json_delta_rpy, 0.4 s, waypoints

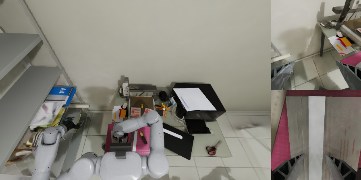R 263 50 29, 0 -1 -100, -16 99 -1, 40. L 350 400 269, 74 -29 -61, -37 -93 0, 83. Camera -77 -55 1219, 63 -3 -78, -1 -100 2

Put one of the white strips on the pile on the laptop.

{"right": {"position": {"x": -1.1, "y": 0.5, "z": -14.3}, "rotation": {"roll": 0.0, "pitch": 0.2, "yaw": 0.1}, "grip": 0.49}}
